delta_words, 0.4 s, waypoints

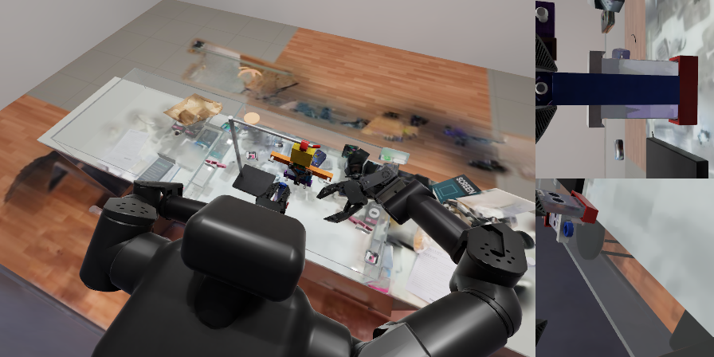R 192 768 322, -77 62 -15, 16 -3 -99, 83. L 50 728 389, 40 40 83, -90 0 43, 29. Camera 894, 0 86 51, 100 0 0

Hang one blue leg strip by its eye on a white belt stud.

R right 1 down 1 tipaway 0 L right 3 up 3 away 6 tipaway 0 close 29
